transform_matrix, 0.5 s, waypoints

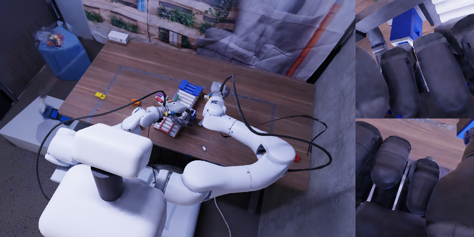R 592 -147 217, 24 17 -96, -91 38 -16, 45, tips -54 -136 241, -50 -192 241, -19 -136 143, 4 -133 146, 21 -137 140. L 446 -70 115, -4 -30 -95, 100 -6 -3, 14, tips -77 154 214, -77 178 215, -35 142 113, -14 142 110, 7 145 107. Camera -170 -242 1221, 48 18 -86, 34 -94 0
right matrix: -0.341 -0.910 0.236 0.592 -0.908 0.384 0.168 -0.147 -0.243 -0.157 -0.957 0.217; gripper: 0.045; thumb: -0.054 -0.136 0.241; index: -0.050 -0.192 0.241; middle: -0.019 -0.136 0.143; ring: 0.004 -0.133 0.146; little: 0.021 -0.137 0.140
left matrix: 0.048 0.998 -0.042 0.446 0.952 -0.059 -0.300 -0.070 -0.302 -0.026 -0.953 0.115; gripper: 0.014; thumb: -0.077 0.154 0.214; index: -0.077 0.178 0.215; middle: -0.035 0.142 0.113; ring: -0.014 0.142 0.110; little: 0.007 0.145 0.107

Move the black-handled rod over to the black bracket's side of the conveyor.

right matrix: -0.341 -0.910 0.236 0.593 -0.908 0.384 0.167 -0.147 -0.243 -0.157 -0.957 0.217; gripper: 0.047; thumb: -0.054 -0.137 0.241; index: -0.050 -0.191 0.241; middle: -0.019 -0.135 0.144
left matrix: 0.095 0.994 -0.054 0.428 0.946 -0.107 -0.306 -0.134 -0.309 -0.022 -0.951 0.089; gripper: 0.000; middle: -0.035 0.142 0.114
